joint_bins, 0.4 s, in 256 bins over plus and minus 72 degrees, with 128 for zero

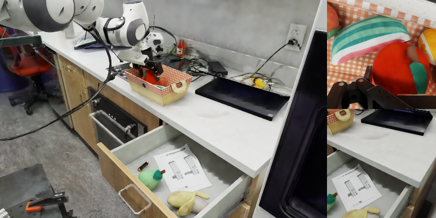R joints 30 53 -2 -69 -2 137 11, 723 396 262, 24 8 -97, -34 94 -1, 88. Camera 179 -447 695, 51 69 -51, 81 -59 0

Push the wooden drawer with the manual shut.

128 108 128 113 128 122 128 250
